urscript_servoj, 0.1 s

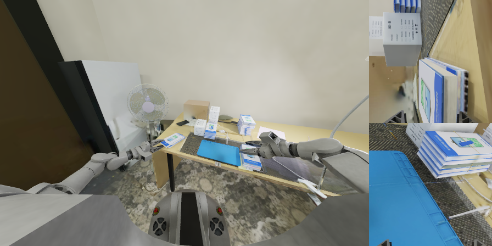R joints -109 -43 30 -122 8 -33 49, 281 -366 117, 74 34 -58, 59 -73 34, 69. L joints 65 38 15 -54 71 -51 18, 411 202 44, 72 -67 -19, -14 14 -98, 45. Base. Camera -242 27 565, 89 0 -46, 0 -100 0
servoj([-1.9004, -0.7562, 0.5218, -2.1269, 0.1388, -0.5796, 0.8540]) # right
rq_move(108) # right
servoj([1.1295, 0.6668, 0.2679, -0.9420, 1.2308, -0.8958, 0.3105]) # left
rq_move(160) # left
set_base([0.000, 0.000, 0.0000])

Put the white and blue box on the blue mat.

rq_move(107) # right
servoj([1.1000, 0.6570, 0.3000, -0.8683, 1.2794, -0.9016, 0.4375]) # left
rq_move(175) # left
set_base([0.000, 0.000, -0.0006])
